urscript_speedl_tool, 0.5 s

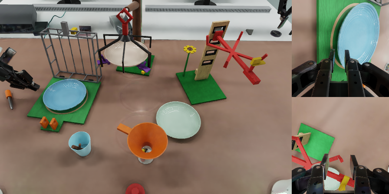R 484 317 585, 2 100 8, 62 5 -78, 35. L -495 652 599, 67 74 5, 74 -67 -3, 17. Camera 728, 2 76 65, 100 -3 0

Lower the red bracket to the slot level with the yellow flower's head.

speedl(in_tool([-0.098, 0.051, -0.016, 0.08, 0.08, -0.54]), a=5) # right
rq_move(120) # right
speedl(in_tool([0.000, 0.000, 0.000, 0.00, 0.00, 0.00]), a=5) # left
rq_move(206) # left
